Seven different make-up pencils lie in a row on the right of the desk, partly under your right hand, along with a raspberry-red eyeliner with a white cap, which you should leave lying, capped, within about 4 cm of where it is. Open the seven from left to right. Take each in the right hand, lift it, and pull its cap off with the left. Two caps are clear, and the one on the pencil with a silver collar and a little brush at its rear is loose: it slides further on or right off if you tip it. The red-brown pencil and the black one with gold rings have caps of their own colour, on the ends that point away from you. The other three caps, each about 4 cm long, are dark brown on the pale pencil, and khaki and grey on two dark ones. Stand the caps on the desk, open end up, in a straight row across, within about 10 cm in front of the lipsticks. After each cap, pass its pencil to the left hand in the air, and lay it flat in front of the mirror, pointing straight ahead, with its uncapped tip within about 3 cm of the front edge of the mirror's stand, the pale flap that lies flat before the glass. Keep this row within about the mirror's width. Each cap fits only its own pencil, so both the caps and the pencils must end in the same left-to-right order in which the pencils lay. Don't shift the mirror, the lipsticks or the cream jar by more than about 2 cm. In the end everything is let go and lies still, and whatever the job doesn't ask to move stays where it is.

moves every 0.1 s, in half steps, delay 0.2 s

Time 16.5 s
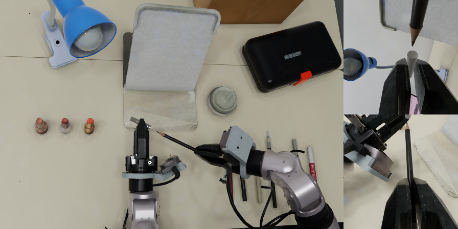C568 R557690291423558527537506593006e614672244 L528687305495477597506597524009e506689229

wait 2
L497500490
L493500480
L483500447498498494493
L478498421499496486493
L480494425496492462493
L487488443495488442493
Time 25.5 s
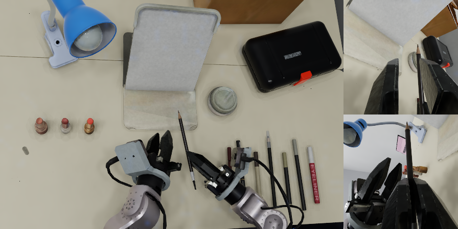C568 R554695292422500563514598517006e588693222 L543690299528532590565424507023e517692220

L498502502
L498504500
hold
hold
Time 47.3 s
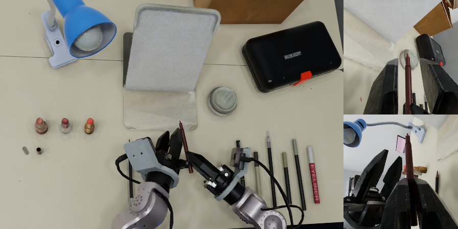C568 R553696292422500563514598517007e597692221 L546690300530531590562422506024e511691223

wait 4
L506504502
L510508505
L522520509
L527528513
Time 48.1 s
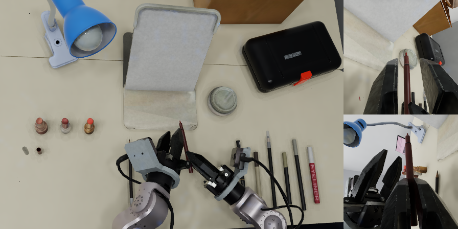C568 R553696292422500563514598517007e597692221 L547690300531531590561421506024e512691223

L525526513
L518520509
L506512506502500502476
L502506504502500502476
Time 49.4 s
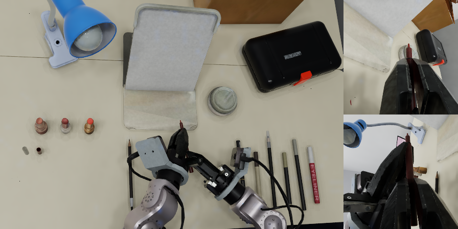C568 R554696292422500563514598517008e597692221 L552695302531530590562421505008e515692224

hold
hold
hold
hold
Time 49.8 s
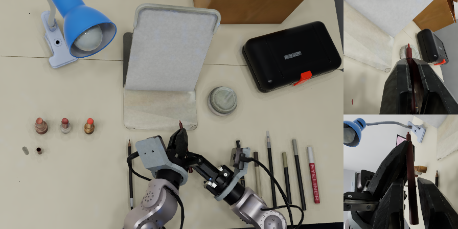C568 R553696291422500563514598517016e598692221 L552695302531531590562422505008e515692224

hold
R518496503500500498500
R534496506
R558500503503504478500
R572504498504508460500
R577512484507512436500 L498500500500500502494
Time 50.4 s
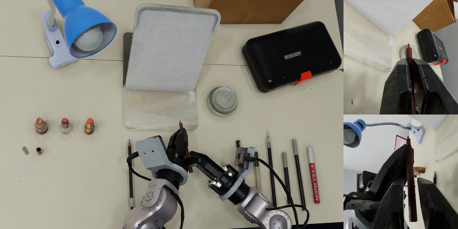C568 R556695292422501562515597517016e599691221 L552695302531531590562422505008e515692224

R573516478508514424500 L496502498500500504494
R569520474508516416508 L482516495493502526494
R573520476509516412508 L466526490488506545494
R575520476511516410505 L455538488481508563494
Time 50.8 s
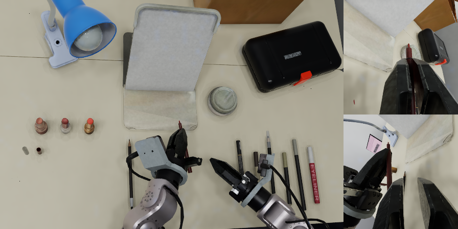C568 R569699288432528568551584517017e607689216 L551696302530533590564423506008e514691225

R579520476511518408500 L449546483476510571494
R579522474511518408500 L447550481474510575494
R577522474509516410500 L445552481474510577494
R567518478508514424500 L445550483476508571494
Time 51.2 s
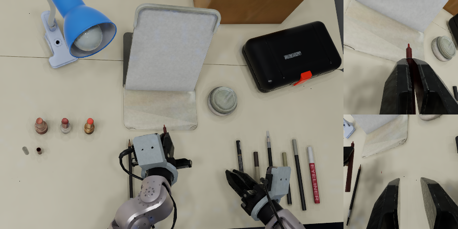C568 R581703283460553574588546514023e611686210 L543701301518551584588453509008e509689229

R557514483507512436500 L449550483477506565494
R536508492504508462500 L463546488484504543494
R522502497503504480500 L478544493491502524494
R514502499501504490500e512490499 L484540499495498510494
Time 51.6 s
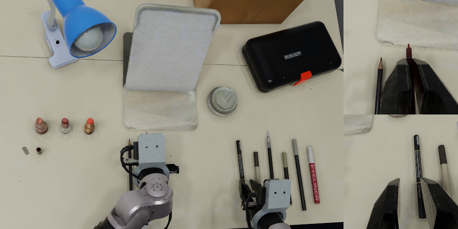C568 R591706279489561578599507509023e613684205 L535709298499565576599492507007e506687234

R514502499500502492500e514490501 L490534501
R510502501 L492522504
R508504498 L492512504
R510504501 L492506504502498502514
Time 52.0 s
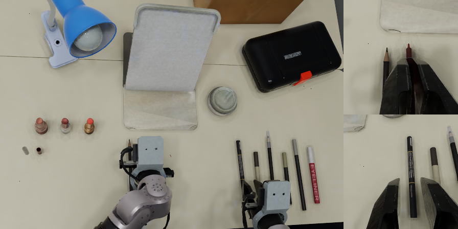C568 R592706279493560579600500509023e615683205 L533715297495568573600499507008e506687234

R508502500 L494504502502498502510
R506500502 L494502502500498502507
R504500500 L492502502
L492502502
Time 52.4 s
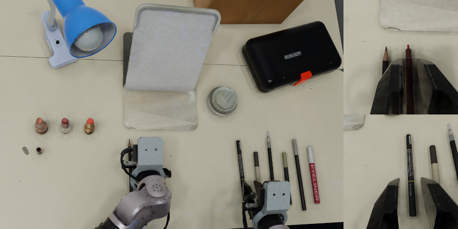C568 R593706279493561579600500509023e615683205 L533716297495567574600500506017e506687233

L494500502
L496500502
hold
hold
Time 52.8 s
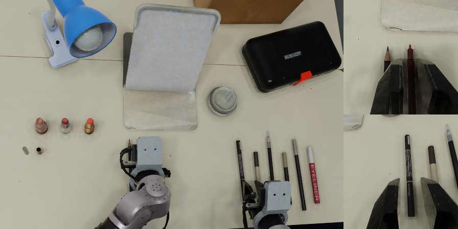C568 R593706279494561579600500508023e615682205 L533716297495567574600500507017e506687233

hold
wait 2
R500506504 L504490502506502500500
R500514508 L508482504510504501500
R499532518 L520458507522508499500
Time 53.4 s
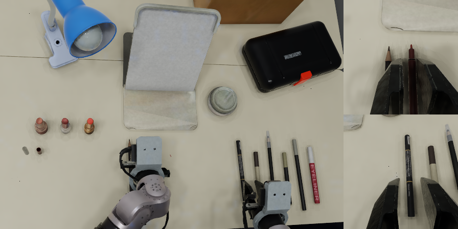C568 R593706279494561579600499508023e615683205 L532716297494567574600500507017e506687233

R499544526 L530440508530512500500
R497548520 L528448505526510499500
R497544512 L520466503518508499500
R496530506 L510486501508504498500
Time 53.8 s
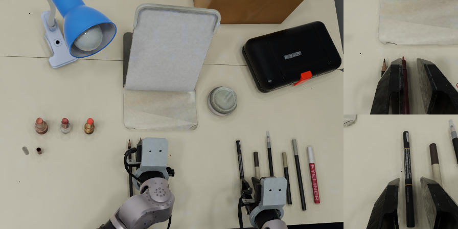C568 R594712282494561579600499508023e614683206 L535709299497558581600500503017e505687233

R498522504 L506494498
R496510504500500502476
R496504502500500502476
R496504500500500502489
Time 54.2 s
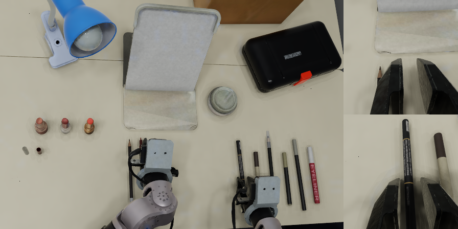C568 R594717283495561579600499508017e613684206 L537706299499554584600500501017e505687233

R496504498500500502492
R496504498498500502492
R496504498498500500492
R496504498
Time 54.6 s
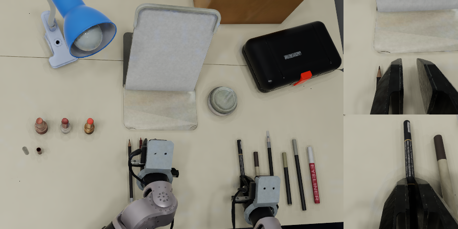C568 R594717284495560580600500507009e613684207 L537706299499553585600500501017e505687233

R498504498
R498504498
R498502498
R498502498
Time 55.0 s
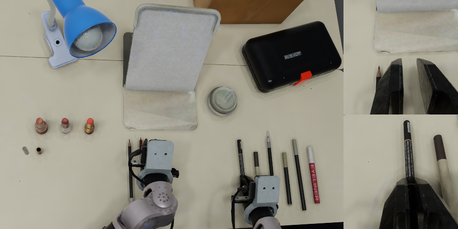C568 R594717284495560580600499507008e613685207 L537706299500553585600500501017e505687233

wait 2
R498492498 L500500502502502506500
R498482498 L500500502505502510500
R486454503500490502492 L500498502515506529500
R478426509502482502492 L498498502522510545500
R445406523506458504492 L496496502527512558511
R416408528506440506492 L496496502531512562511
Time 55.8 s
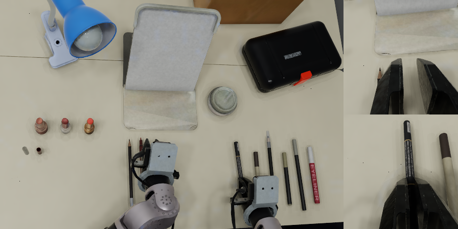C568 R592716282493563577600500509008e613684207 L537706299498550586600506499017e505687233

R398416527502426508492 L498486500531514564507
R395422524502424508492 L498476498533514564500
R395430520498424508492 L500468494531514564500
R395436518496424508492 L500462492531512566500
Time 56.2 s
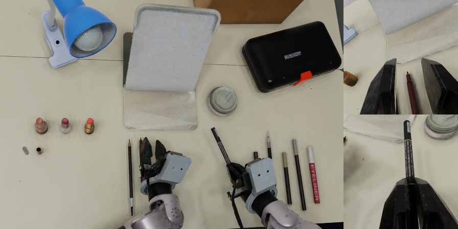C568 R577699288462560570588501547008e618680223 L537705299491530595589544494028e504686235

R417446518496438506492 L498458492533512566500
R439458517498454506492 L501454490533514566500
R471476515502478504492 L501454490533514564500
R489480513506492504492 L503454490533514564500
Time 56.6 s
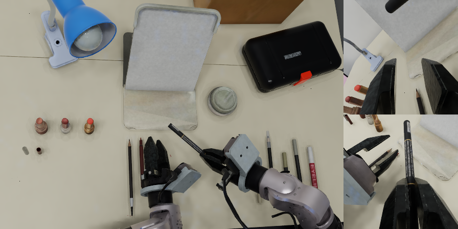C568 R560689290434559547561505579008e617672241 L537699298491512599570572498028e504684237

R499482514506500502492 L501456488533512564500
R501478516508502502492 L503456488533514564500
R501478516508502504492 L503460490529512556500
R501478516508502504492 L500464492526510547500
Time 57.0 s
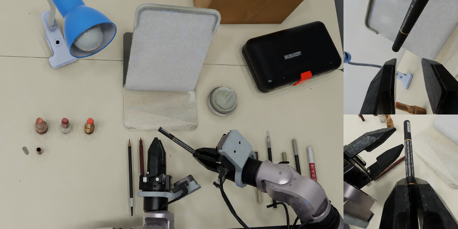C568 R556688290430561537552508585009e616669244 L538691296502489599534594510028e501681241

R501480514508502504492 L500478494517504529500
R503486512506504502492 L498486498511502515500e496502496
R502492506 L498492502506500504500e500506492
R500496502 L498490504506498502500
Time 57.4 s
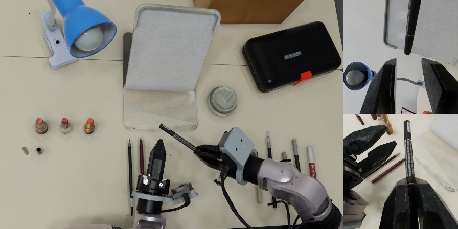C568 R556687291429559539552507585009e616669245 L538687294512479597511597519028e500678244

L498490506
L496494504
L496496504
L496496502
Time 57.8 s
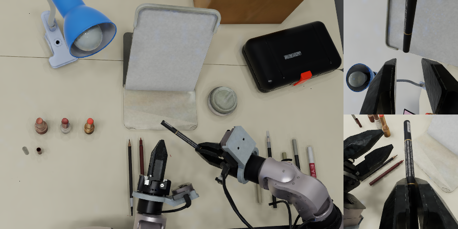C568 R557686292429558541553506585009e617669245 L538686294513478597510597521028e500679243

hold
hold
hold
hold
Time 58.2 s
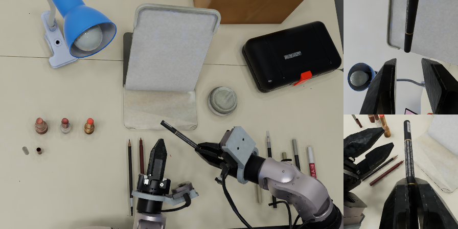C568 R556686292429558541553505585009e616669245 L538685295512477597510597522028e500679243

L504500504
L507498510
L517494525
L526490537
L524492537
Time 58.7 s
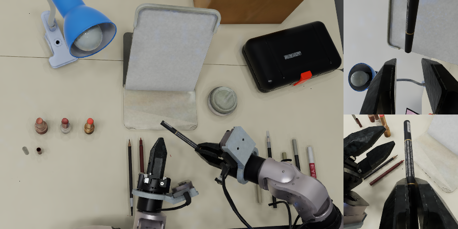C568 R556686292429558541553505585009e616669245 L538685296512476596509597523028e500679243

L517498529
L507502516496500498472
L506502508498500498472
L504502504498502498486
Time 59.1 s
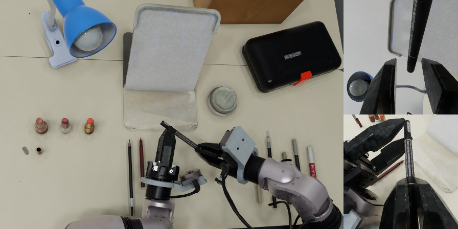C568 R556686292429558540553506585009e616669245 L542683301512476596509597523021e504677247

L502500502498500500493
L502500502498500500493
L502500502498500500493
R502500500 L500500504
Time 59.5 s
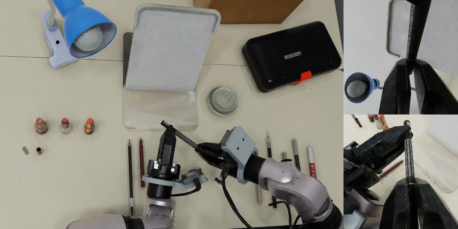C568 R557686292429558541553505584009e616669245 L542684302512476596510597522009e504677247

R504500498 L496500504
R510502493 L483500511
R517502487 L471500518
R521504485 L463502522
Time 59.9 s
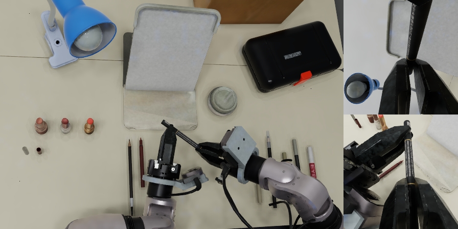C568 R557686292429557541554505584009e617669244 L543683302513477596511597522009e504677247

R521508483496498496492 L455504524500494506493
R513504489 L469500516502494504493
R506500496 L496494506
L498498502
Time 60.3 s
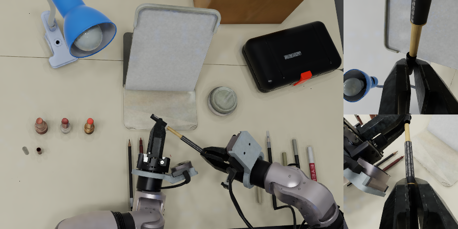C568 R560686290429558540553506585008e619668242 L537684305512477597509597522009e500675248

hold
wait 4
L496498492
L493498482
L485498447498498492493
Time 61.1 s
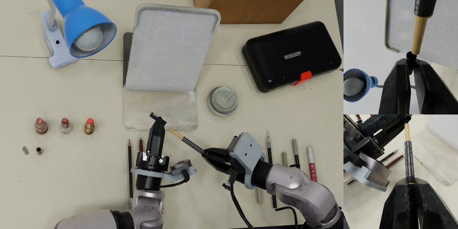C568 R560686289429558540553506585009e620668241 L537684305512477597510597522009e500674248

L478500419497498484493
L480496425492490462493
L487490443487486443493
L491490472484480429493
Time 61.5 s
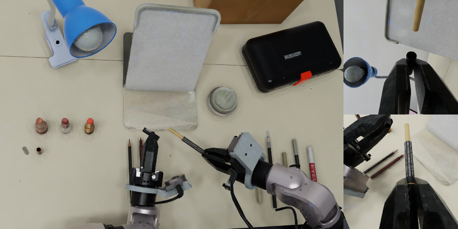C568 R560686289429558540553506585009e620668241 L533685296508479598515597519009e497678242

L493492490482478425493
R498502502496502508492 L496496498482478423493
R498504502491506514492 L496500500480478423493
R492506504480512531492 L480508499480480423493
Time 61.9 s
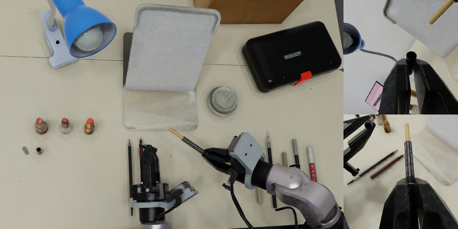C568 R560686290429558540553506585009e620668241 L532684291492488599546587515009e499684235

R490508503476518541492 L462516500480480423493
R490510505471522549492 L424534500478480423493e485514437
R492508508471524551492 L396542503480480421493e466506426
R491508510471522551492 L376548503482480421493
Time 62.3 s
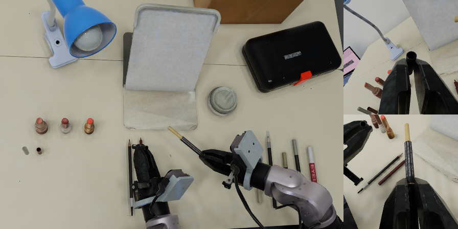C568 R559689289423550540557526578009e618673238 L526687291474510596581556516009e504688227

R490508507471522551492 L369542509486480419493
R490508507471522551492 L369542509490484431493
R488508503469522550492 L369546507491488445493
R490510505469522550492 L400542505496494468493
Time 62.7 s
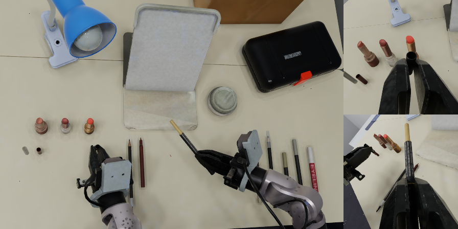C568 R558691290417536543556552565009e615680233 L507695291471532590595523522009e498689216

R488510503469522550492 L426534504499496482493
R490512505469522550492 L468538502500500492493
R490512503469522550492 L490546501
R488512503469520550492 L502546500
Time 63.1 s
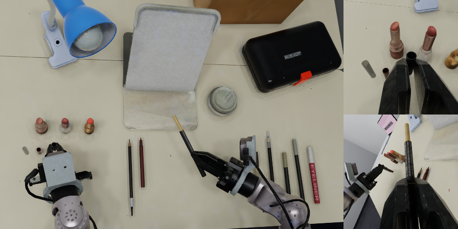C568 R556693291416517551542580542009e608686227 L486703293474542587596501528009e492685211

R488510501471518549492 L506542500
R490508499480512537492 L506532498
R492504500487508525492 L508524496
R490500497493502514492 L508516496
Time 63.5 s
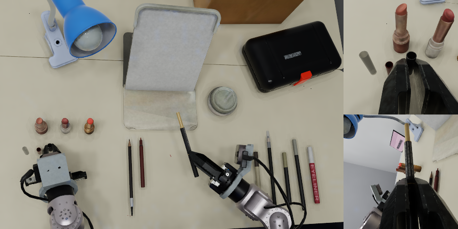C568 R555696292421504561521595522009e602690223 L485710294473542587596501529009e493686211

R488498495496500508492 L508514496
R488498493 L508510496
R488498493 L510508497
R488494493 L510506497498504498514
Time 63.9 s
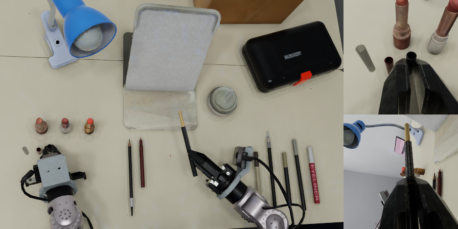C568 R555696292423501564515597517008e600691222 L484712294473542587596501529009e494686211

R488494493 L510506497498504498510
R488496493 L508504496498504498506
R490498493 L508504496
R494500496 L508504496
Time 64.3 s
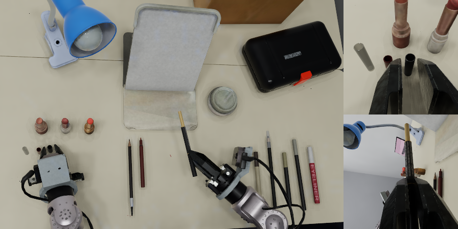C568 R555696292423501564515597517008e600691221 L485712294474542587596501529018e494686211

L506502496
L504500498
hold
hold
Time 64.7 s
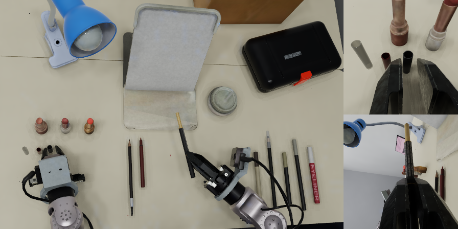C568 R553696292422500563514598517008e600691221 L485713293475543587596501528018e494686210

hold
hold
L502494492
L505490482
L522472463502500494500
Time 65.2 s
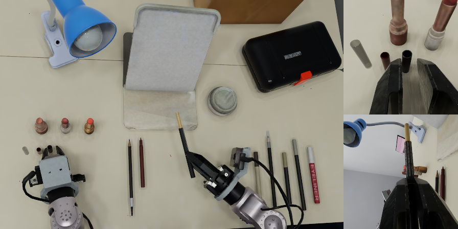C568 R553696292422500563514598517008e600691221 L486713293475543587596500527018e494686209

L537456450503500490500
L574446472505506472500
L602446499506510458500
L621454522507512446500
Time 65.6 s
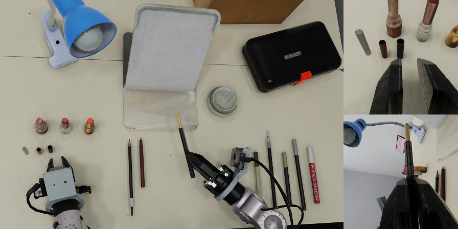C568 R553696292422500563514598517008e600691221 L491708287478544587596496526018e494686205

L627462529505514444500
L629468531503514442507
L631470531503516442507
L631470531503516442500
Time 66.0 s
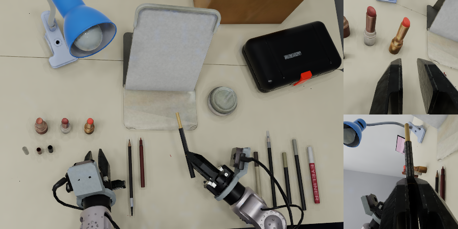C568 R553696292422500563514598517008e600691221 L511699291497542591592465519019e501689209

L631474531501516444500
L625474531501514446500
Re500500502 L579488516500510468500e533500522
L577486516502510468500
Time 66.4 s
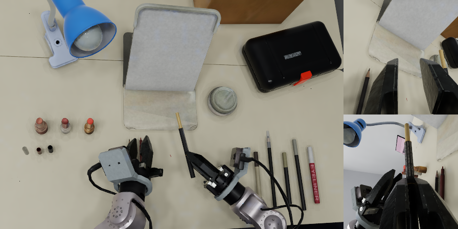C568 R553696292422500563514598517008e600691221 L532693297519536591576435510024e511692217

L559488511501508476500
Re500500502 L546490508501506482500e513498511
L528496501500506492500
L524494499500506494500
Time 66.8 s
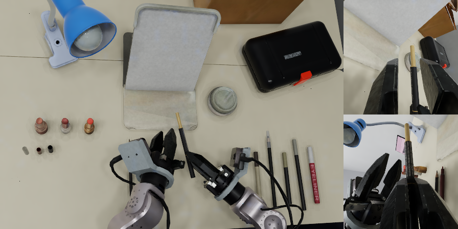C568 R553696292422500563514598517008e600691221 L543691300528531591564423507024e517692221

L520494499500504494500
L516496499
L516496499
L516498497
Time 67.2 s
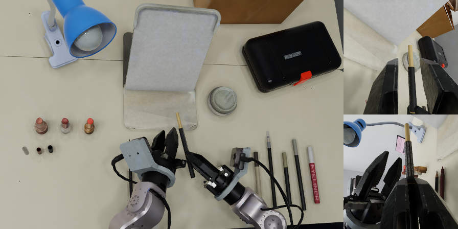C568 R553696292422500563514598517008e600691221 L544690301529531591562422507024e517692221

L516498497
L510498499
L506500500
hold
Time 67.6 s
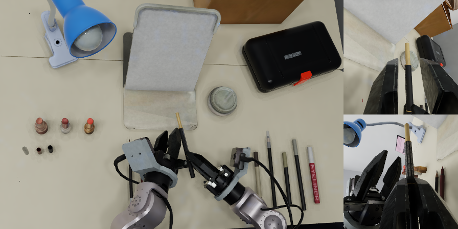C568 R553696292422500563514598517009e600691221 L545690300530530590562421506024e517692221

hold
hold
hold
hold
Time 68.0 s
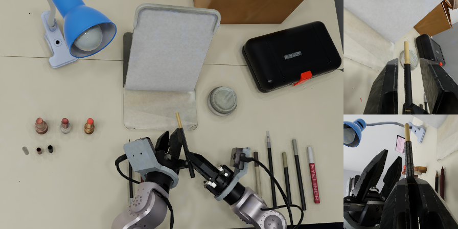C568 R553696292422500563514598517009e600691221 L546690300530530590561421506024e517692221

L504504502
L508508502
Re500500502 L506506502e496500502
L516514505
Re500500502 L514514505e496500504
Re502500502 L510510503e492500506
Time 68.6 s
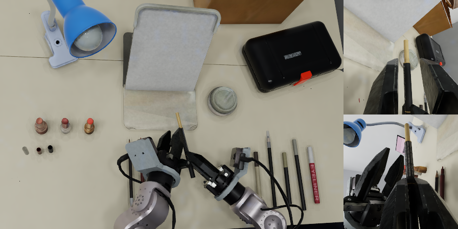C568 R553696292422500563514598517009e600691221 L547691301531530590561421506024e518692221

L516514507
L518516507
L518516507
L506510502500500502476
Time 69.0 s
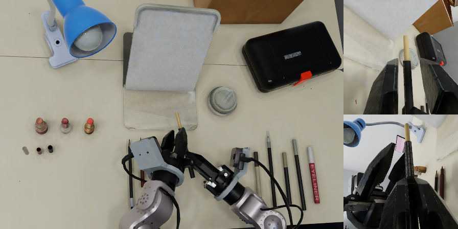C568 R553696292422500563514598517009e600691221 L550693302531530590561421506024e517692222

L504504502500500502476
L500500500500500502489
L500500500500500502493
L498502500500500502493
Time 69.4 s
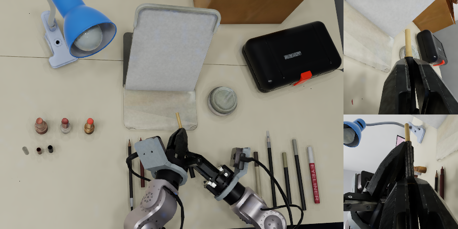C568 R553696292422500563514598517009e600691221 L552695302531530590561421506009e518692223

L498500500500500500493
R500498500500498500514
R500500500500498500508
R500500500502500500505
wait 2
